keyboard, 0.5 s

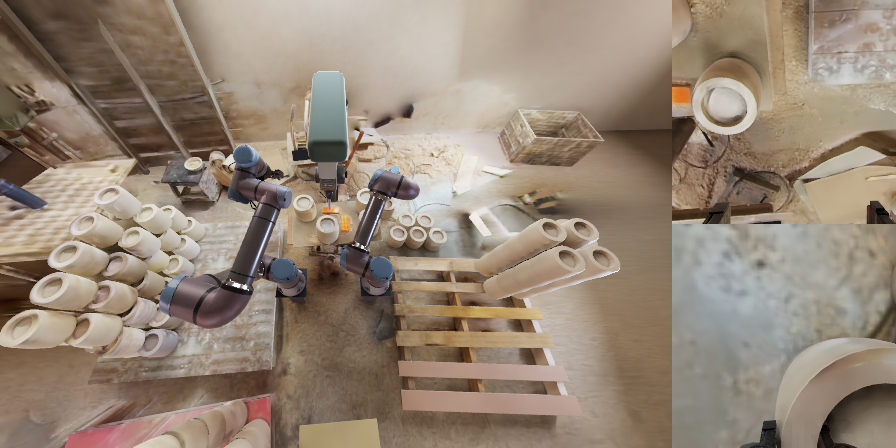R 404 1394 1064, 0 100 0, 1 0 -100, 28. L -314 784 719, -3 88 48, -100 -2 -2, 88. Camera 1534, 0 86 51, 100 0 0

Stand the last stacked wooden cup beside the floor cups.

R> d5 r1 w2 x28
